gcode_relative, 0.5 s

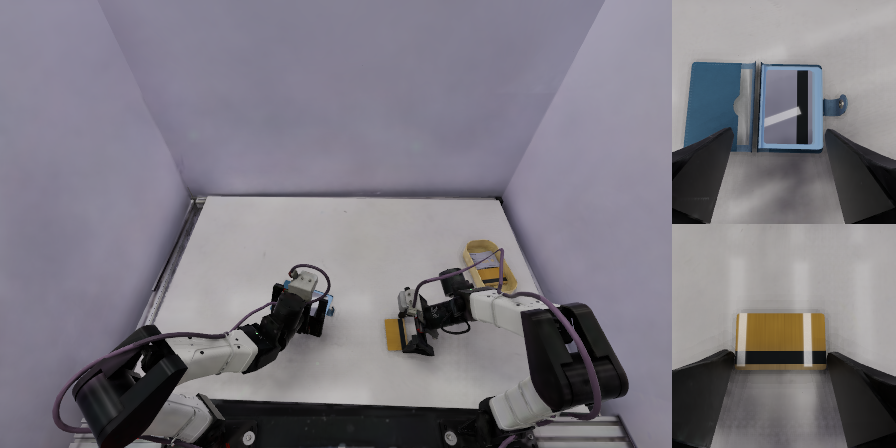R 234 -151 28, 2 81 -58, 100 -1 2, 85. L 288 111 50, 80 -28 -53, -34 -94 -1, 89. Camera -121 20 857, 66 1 -75, 0 -100 -1

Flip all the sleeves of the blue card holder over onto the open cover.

T1 G91 G1 X1.1 Y-0.2 Z1.5 A0.2 B-0.5 C-0.2 S91.8
T2 G91 G1 X-0.4 Y-2.2 Z-5.0 A-0.4 B0.5 C-1.0 S90.4
